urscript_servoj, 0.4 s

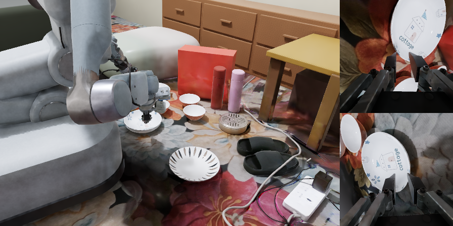R joints -80 53 -12 109 96 -21 37, 202 -27 96, 19 49 -85, -28 -80 -53, 22. L joints 80 -32 7 -106 -148 -29 -18, 319 300 92, 50 -4 -86, 86 -5 51, 22. Camera -196 -949 758, 42 74 -53, 87 -49 0
servoj([-1.3911, 0.9208, -0.2008, 1.9099, 1.6683, -0.3585, 0.6407]) # right
rq_move(200) # right
servoj([1.3908, -0.5572, 0.1141, -1.8437, -2.5780, -0.5092, -0.3222]) # left
rq_move(200) # left

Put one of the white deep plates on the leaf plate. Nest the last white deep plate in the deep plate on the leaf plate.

servoj([-1.3757, 0.9390, -0.2315, 1.9022, 1.6656, -0.3410, 0.6778]) # right
rq_move(199) # right
servoj([1.4304, -0.5778, 0.0365, -1.8325, -2.5609, -0.5130, -0.3666]) # left
rq_move(199) # left
